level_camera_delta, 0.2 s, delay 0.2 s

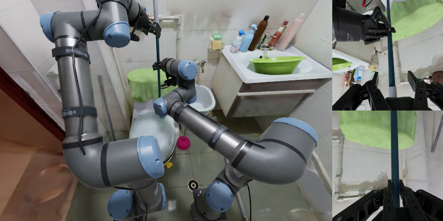R -47 417 740, -45 36 81, -87 0 -49, 17. L -62 246 707, 38 67 64, -86 0 50, 63. Camera 1369, 0 74 67, 100 0 0

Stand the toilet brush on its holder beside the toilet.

R500500500500500500483 L520535533500500500501
